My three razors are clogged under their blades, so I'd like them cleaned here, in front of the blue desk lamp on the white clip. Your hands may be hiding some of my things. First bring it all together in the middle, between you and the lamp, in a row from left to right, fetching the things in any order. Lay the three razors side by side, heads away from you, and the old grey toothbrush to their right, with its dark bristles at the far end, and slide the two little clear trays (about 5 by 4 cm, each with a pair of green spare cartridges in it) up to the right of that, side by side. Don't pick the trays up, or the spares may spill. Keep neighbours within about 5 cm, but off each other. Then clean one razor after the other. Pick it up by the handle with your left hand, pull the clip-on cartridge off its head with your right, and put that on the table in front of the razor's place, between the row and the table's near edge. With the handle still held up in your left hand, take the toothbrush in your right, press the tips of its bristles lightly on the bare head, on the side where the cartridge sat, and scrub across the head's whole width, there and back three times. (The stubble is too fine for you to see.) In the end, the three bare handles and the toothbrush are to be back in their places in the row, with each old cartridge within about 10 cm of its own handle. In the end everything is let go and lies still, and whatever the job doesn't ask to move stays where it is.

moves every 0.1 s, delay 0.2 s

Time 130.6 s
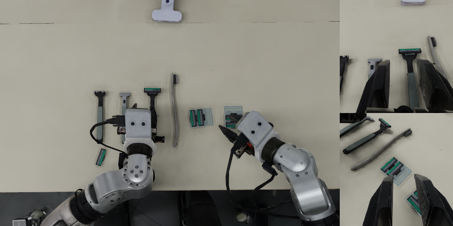C580 R524695279433553551562502579024e568668210 L483700288502546589600500497030e443687222

hold
hold
L500504501499499500500
L501508502497499500500
L503518504492498500500
L505526505488498500500
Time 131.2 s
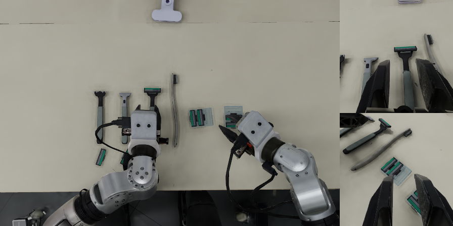C580 R524695279433553551562502579024e568668210 L483701288501547588600502498030e445688223

L504531504488498500500
L502531503489498501500
L501522502493498500500
L501514502497499500500
L500507501
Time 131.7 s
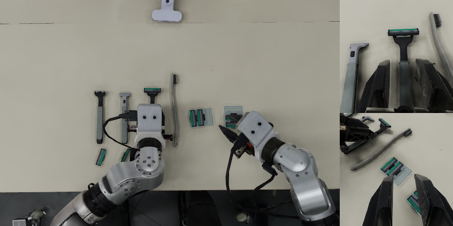C580 R524695279433553551562502579024e568668210 L485711290498558581600502501030e448688224

L501503500
hold
hold
hold
R500500500500500500536 L501500499500500499470
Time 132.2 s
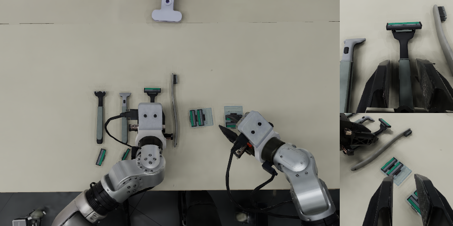C580 R524696279433553551562502578024e568668210 L485714290498560580600502501030e449688224

R500500500500500500536 L501500500500500499470
R500500500500500500522 L501500500500500500484
R500500500500500500505 L500500500500500500488
L500500500500500500488
L500500500500500500488
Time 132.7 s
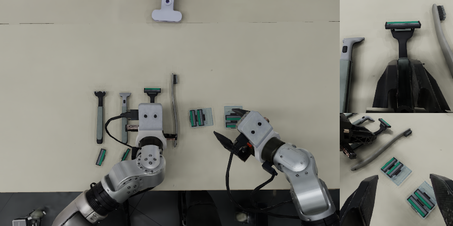C580 R524696279433553551562502578060e568668211 L485714290498560580600502501013e449688224

hold
R494499500500496499500 L500492500502500500490
R488497500501493497500 L500485501505500500490
R471494499501484495500 L499471500510504500490
R458493498501477492500 L496462499513508501490
R444490497501469490500 L493464496512519501490
R438492494501466488500 L492471493509528501490
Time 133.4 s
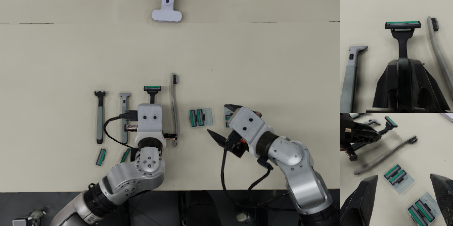C580 R515691281428555543548496587060e567667219 L484706290500552586600503498013e444686224

R438495494501465488500 L490483490504536502490
R441498494501466488500 L491488488502540502490
R454501495501473490500 L489491488501541502490
R464501497502478491500 L488489489502541501490
R482503498500488495500 L486488492504541500490
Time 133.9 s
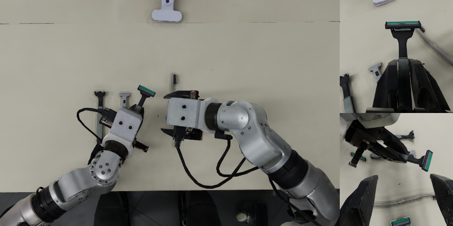C580 R490684280423563510502486599060e558662241 L478700286537548580588509453013e425677222

R492502500500495497500 L483489494505541501490
L481489494505540502490
R498499500 L479490495506538502490
R498497501 L480492496505531502490e503500509
R497497501 L481494498505524502490
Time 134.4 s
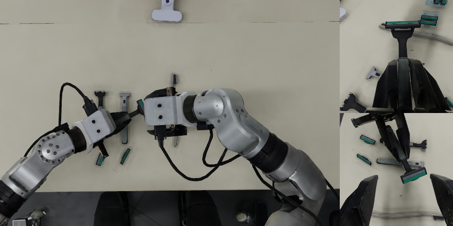C580 R484686279427568500487486598060e552660247 L473698281578547542541511410013e414663220

R498498501 L486493502504513501490
L489493507504504501490
L493493507
L495492507502498499490
L496492508502497499490
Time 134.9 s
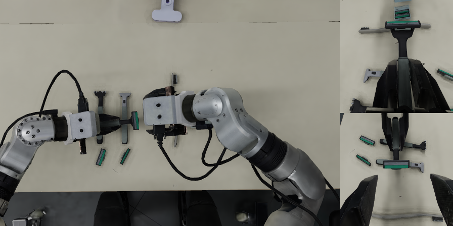C580 R483685279426568500486485598060e552660248 L469698278585549518513515402013e415664223

L496492508502497499490
L496494506502498499490
L497496504
L498498502
hold
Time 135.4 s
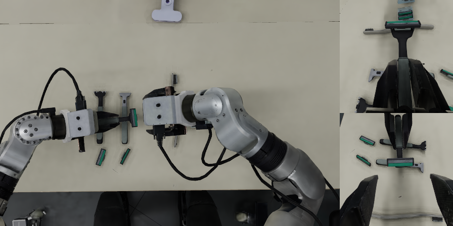C580 R483685279426568500486485598060e552660248 L468696279585548520514516402013e415664223

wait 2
R498501500
R496503500
R490508501500499499500
R487512502
R485515502
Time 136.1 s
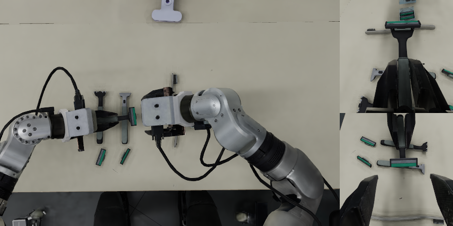C580 R481686279427568499485486598060e550660248 L468696280585547521515517402013e415664223

R487515502501500499500
R490512502
R494508502
R497504502
hold
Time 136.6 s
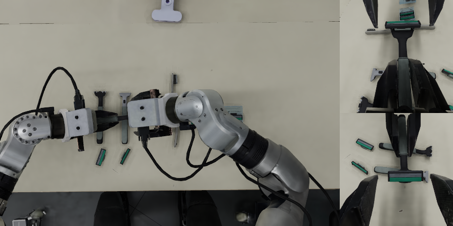C580 R476691279427569498484486598060e546662249 L468696280585547521515517402013e415664223

hold
hold
hold
R500500500500500500460
R500500500500500500460
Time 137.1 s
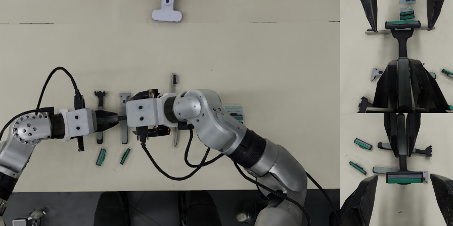C580 R475692279427569499484485598060e545663250 L468696280585547521515517402013e415664223

R500500499500500500460
R500500500500500500464
R500499500500500500464
R500500500500500500464
R501499499
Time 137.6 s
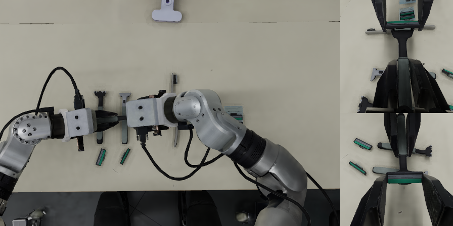C580 R475692279427569499484485598038e545663250 L468696280585547521515517403013e415664223

hold
R502496499
R504494499
R508489499
R511485499499501500490
R514490492498508502490 L498503501
R514497484496514504490
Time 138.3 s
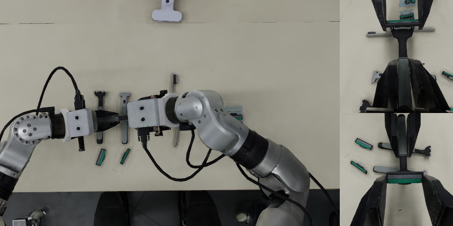C580 R477690279428569499484484598038e547663248 L468695280586547521514517403013e415664223

R511513472494523507490 L502495500505503502490
R509524467492529509490 L505490500511507503490
R507532465492532510490 L510480500520514504490
R505533468494531509490 L513473501527518506490
R504534477497524506490 L515469501532521507490
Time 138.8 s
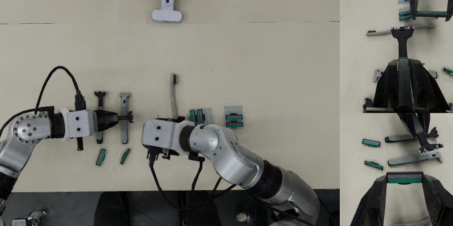C580 R483697268425563519521496598038e553673235 L469694280585549520507527404013e415663224

R503533484498516504490 L516468500534523508490
R500529492500507502490 L516468500535523508490
R497527493 L515468500535523508490
R497521494 L515469500534523508490
R498516492 L515469501534523508490
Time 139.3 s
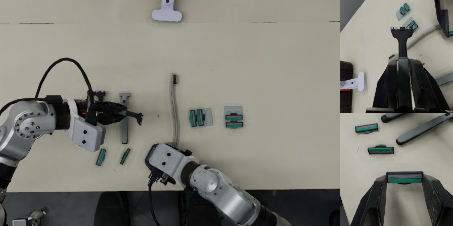C580 R484711262428559535544501590038e553682217 L475680281584552516472567432013e417659230

R498510491 L514470501534523508490
R498506491 L513470500534522508490
R498505492 L513471500533522508490
R498505491 L513472500532521508490
R498504491 L511477500526518506490
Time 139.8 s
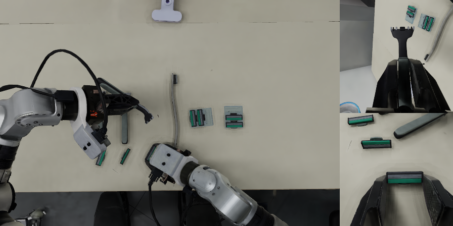C580 R484714263428559536545500589038e553683216 L481667281582555515448583481013e421656238

R498503491 L508482500520514505490
R498502493 L505490500511508503490
R499501496 L503495500505504501490
R499501497 L502498499
R500501498 L503497499
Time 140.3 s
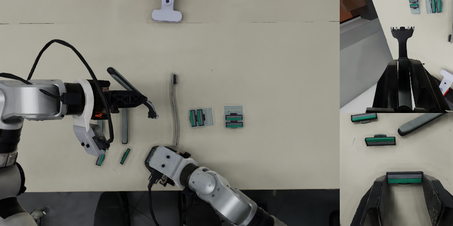C580 R484714261428559535544501590038e553683216 L484659282580558515440577520013e426651244

L503496499
L503496499
L503497499
L502498499
hold
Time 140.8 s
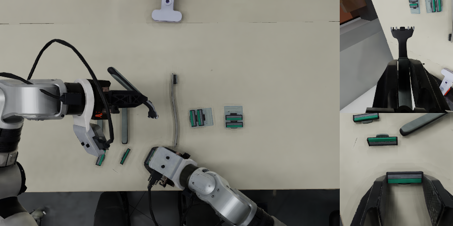C580 R484714261427559534544502590038e553683215 L485659282580558515440577521013e426651244

hold
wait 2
R500501500500500500516
R500500500500500500516
R500498500500500500513
R501495501
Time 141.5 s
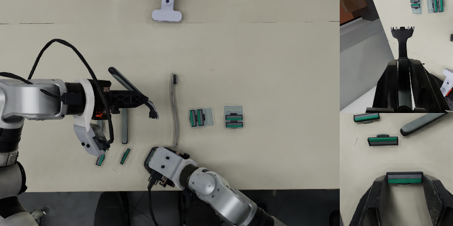C580 R484714260427559534543502590051e553683216 L485658282580558515440577521013e426651244

R501485502500501499500
R501475504501502500500
R502469511502509502500
R504469518503515504500
R510477530504525505500
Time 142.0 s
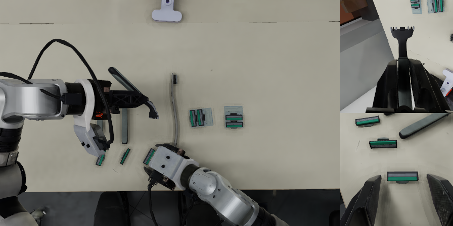C580 R485709261429561536547501588052e551684216 L485658282580558515440577521013e426651244

R517485538505532504500
R520491543506537504500
R523493546507539503500
R524496545506539502500
R522495543507537502500
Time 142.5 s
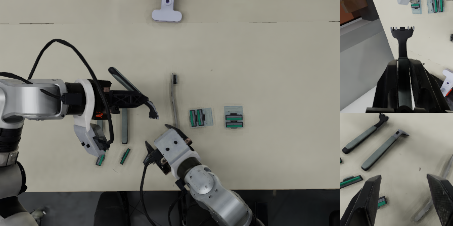C580 R489702275446553565578501563052e541688213 L485658282580558515440577521013e426651244

R518496535506530501500
R513495529506524500500
R506495517504514500500
R500495508503506500500
R497495503
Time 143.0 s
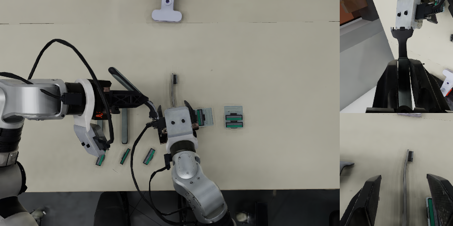C580 R497702291484547587598500518052e527690213 L485658282580558515440577521013e426651244

R495494502
R494494502
R494494502
R495495501
R496497500
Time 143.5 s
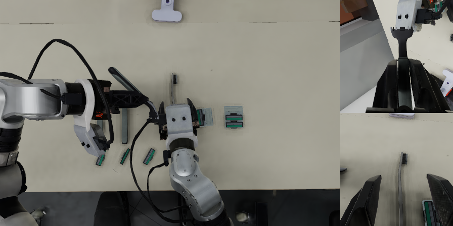C580 R497701292486546588599499516052e526690213 L485658282580558515440577521013e426651244

R498498500
hold
hold
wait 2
R500504501498500500476
R500508502497499500476
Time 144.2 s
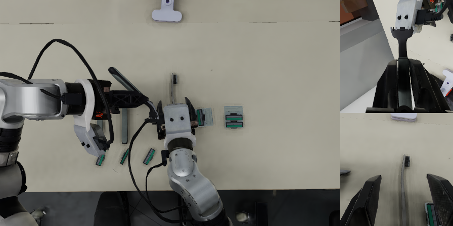C580 R496701292485546588599499517052e525690214 L485658282580558515440577521013e426651244

R500509501496499500487e502500504 Le500500500
R501518502492499499500
R500527503489500499500
R502534504487500498500
R501534503488500499500
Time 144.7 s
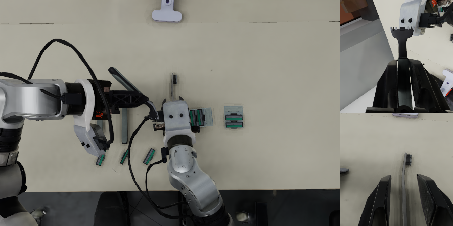C580 R496704293485550586598499517029e525690215 L485658282580558515440577521013e426651244

R501525501492499499500
R500518500496500500500
R500508500
R501504500
R501503499
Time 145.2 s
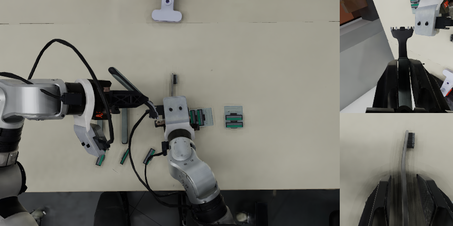C580 R497714294487559579599499517029e525689218 L485658282580558515440577521013e426651244

R501503499
R501503499
R501503498
R501503499
hold
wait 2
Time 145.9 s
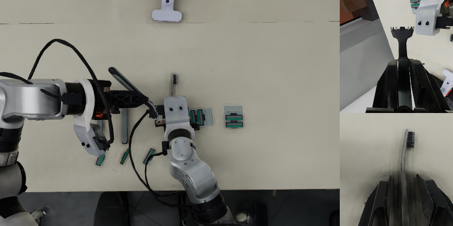C580 R497714294487559579599499517029e525689218 L485658282580558515440577521013e426651244

hold
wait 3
R500501499499500500472
R500501499499500500472
R501501499499500499486
hold
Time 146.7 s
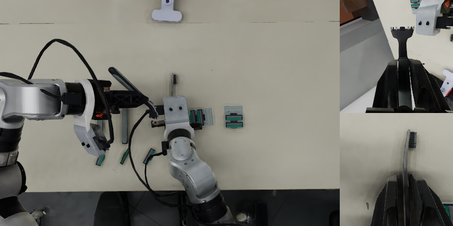C580 R496714294485559579598500518010e525689218 L485658282580558515440577521013e426651244

hold
hold
R501492500503500500496
R501484500506500501496
R500466498512496502496
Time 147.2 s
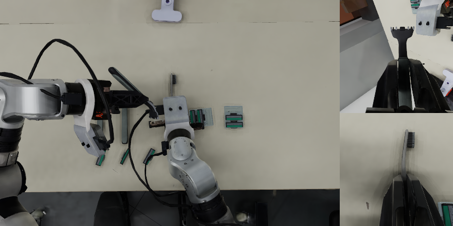C580 R497714294486560579598499518005e526689217 L485658282580558515440577521013e426651244

R497449498518491504496
R495445492520479505496
R494449485519469506496
R493455479517461506496
R492455476515458507496
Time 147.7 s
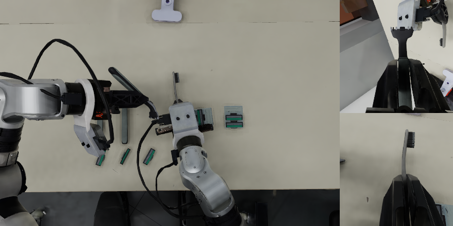C580 R500701290470546584593495536005e537688215 L485658282580558515440577521013e426651244

R494456476515457506496
R496456475515456506496
R499458475516457505496
R502460475515458504496
R504461474515458504496
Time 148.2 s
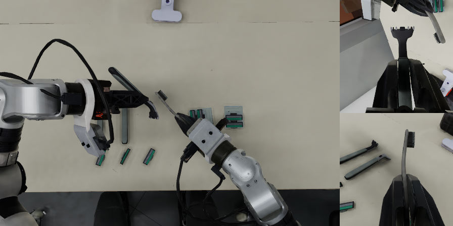C580 R499688278421531553553490585005e558679214 L485658282580558515440577521013e426651244

R506462474516457503496
R508466482514463503496
R509470490512469502496
R508477502509481502496
R506484509506489501496
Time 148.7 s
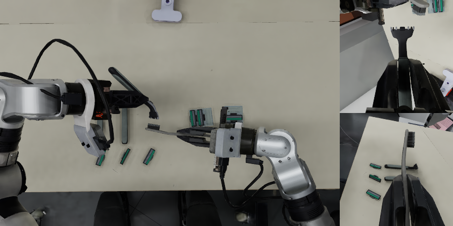C580 R500675269403522506501477597005e563673221 L485658282580558515440577521013e426651244

R505490508504495501496e501491513
R503492504503498501496e503493506
R503493501503499501496
R502490503504500502496
R502491503504500502496
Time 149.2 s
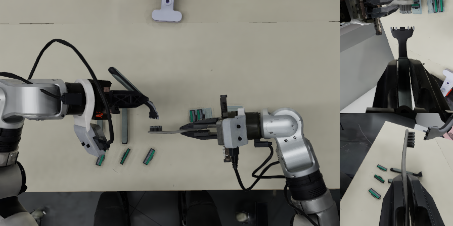C580 R501673270403522493487475596005e562670228 L485658282580558515440577521013e426651244

R503490503504500502496
R503492502504500501496
R502495501
R501497501
hold
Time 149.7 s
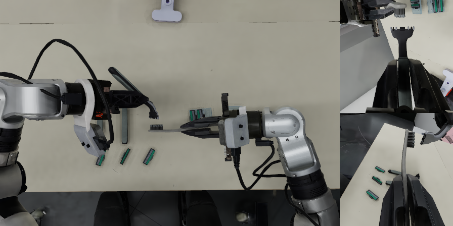C580 R501671271402521493487472595005e562670228 L485658282580558515440577521013e426651244

hold
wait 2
R496501503
R493501507
R494502508
R497503508
